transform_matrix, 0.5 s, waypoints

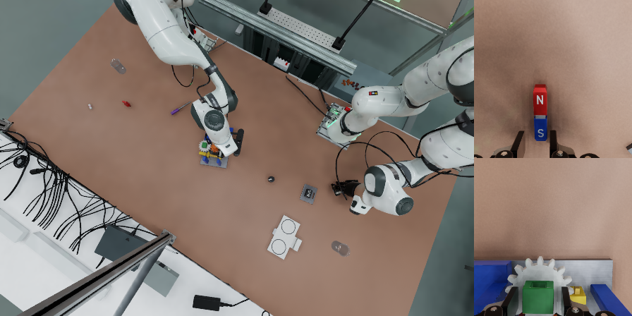R 435 26 79, 0 4 -100, 94 35 1, 44. L 290 636 19, -14 -21 -97, 82 -57 0, 27. Camera 594 201 971, -16 -10 -98, -51 86 -1
right matrix: -0.347 0.938 0.002 0.435 0.937 0.346 0.036 0.026 0.033 0.015 -0.999 0.079; gripper: 0.044
left matrix: 0.549 0.823 -0.144 0.290 0.797 -0.568 -0.208 0.636 -0.253 -0.001 -0.968 0.019; gripper: 0.027

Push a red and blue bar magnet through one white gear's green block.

right matrix: -0.347 0.938 0.002 0.435 0.937 0.346 0.036 0.025 0.033 0.015 -0.999 0.079
left matrix: 0.548 0.824 -0.143 0.294 0.796 -0.567 -0.211 0.638 -0.255 0.002 -0.967 0.018
